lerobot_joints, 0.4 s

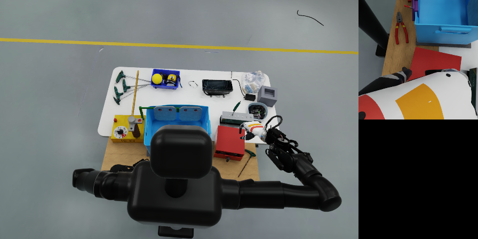R joints 68 -91 1 112 -69 8 1, 340 -311 270, -6 60 -80, 99 11 0, 20, tips -40 130 184, -44 173 202, -47 126 145, -65 132 133, -87 137 128. L joints -14 29 -12 -106 41 21 -20, 232 -25 231, 1 -91 41, 93 -15 -35, 7, tips 37 115 196, 39 159 207, 41 119 149, 61 124 139, 84 127 136. Camera -169 -10 1284, 50 2 -87, 6 -100 2
{"right_j1.pos": 67.6, "right_j2.pos": -90.6, "right_j3.pos": 1.4, "right_j4.pos": 112.2, "right_j5.pos": -68.5, "right_j6.pos": 8.3, "right_j7.pos": 1.4, "right_grip.pos": 21, "right_thumb_x.pos": -40.3, "right_thumb_y.pos": 129.6, "right_thumb_z.pos": 183.8, "right_index_x.pos": -44.0, "right_index_y.pos": 172.6, "right_index_z.pos": 202.4, "right_middle_x.pos": -46.5, "right_middle_y.pos": 125.7, "right_middle_z.pos": 145.0, "right_ring_x.pos": -65.0, "right_ring_y.pos": 131.7, "right_ring_z.pos": 132.8, "right_little_x.pos": -87.4, "right_little_y.pos": 136.8, "right_little_z.pos": 128.4, "left_j1.pos": -14.2, "left_j2.pos": 29.2, "left_j3.pos": -12.0, "left_j4.pos": -106.2, "left_j5.pos": 41.4, "left_j6.pos": 20.8, "left_j7.pos": -20.2, "left_grip.pos": 7, "left_thumb_x.pos": 36.5, "left_thumb_y.pos": 114.9, "left_thumb_z.pos": 195.8, "left_index_x.pos": 38.8, "left_index_y.pos": 158.7, "left_index_z.pos": 206.9, "left_middle_x.pos": 41.2, "left_middle_y.pos": 119.2, "left_middle_z.pos": 149.2, "left_ring_x.pos": 61.4, "left_ring_y.pos": 124.0, "left_ring_z.pos": 139.4, "left_little_x.pos": 84.2, "left_little_y.pos": 126.9, "left_little_z.pos": 136.5}

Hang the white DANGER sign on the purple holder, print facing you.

{"right_j1.pos": 67.6, "right_j2.pos": -90.5, "right_j3.pos": 1.4, "right_j4.pos": 112.2, "right_j5.pos": -68.5, "right_j6.pos": 8.3, "right_j7.pos": 1.4, "right_grip.pos": 28, "right_thumb_x.pos": -40.3, "right_thumb_y.pos": 130.0, "right_thumb_z.pos": 183.6, "right_index_x.pos": -44.0, "right_index_y.pos": 172.2, "right_index_z.pos": 202.4, "right_middle_x.pos": -46.5, "right_middle_y.pos": 125.7, "right_middle_z.pos": 145.0, "right_ring_x.pos": -65.0, "right_ring_y.pos": 131.7, "right_ring_z.pos": 132.8, "right_little_x.pos": -87.4, "right_little_y.pos": 136.8, "right_little_z.pos": 128.4, "left_j1.pos": -7.6, "left_j2.pos": 18.0, "left_j3.pos": -10.9, "left_j4.pos": -89.0, "left_j5.pos": 40.7, "left_j6.pos": 16.5, "left_j7.pos": -31.2, "left_grip.pos": 0, "left_thumb_x.pos": 36.5, "left_thumb_y.pos": 114.9, "left_thumb_z.pos": 195.8, "left_index_x.pos": 38.8, "left_index_y.pos": 158.7, "left_index_z.pos": 206.9, "left_middle_x.pos": 41.2, "left_middle_y.pos": 119.2, "left_middle_z.pos": 149.2, "left_ring_x.pos": 61.4, "left_ring_y.pos": 124.0, "left_ring_z.pos": 139.4, "left_little_x.pos": 84.2, "left_little_y.pos": 126.9, "left_little_z.pos": 136.5}
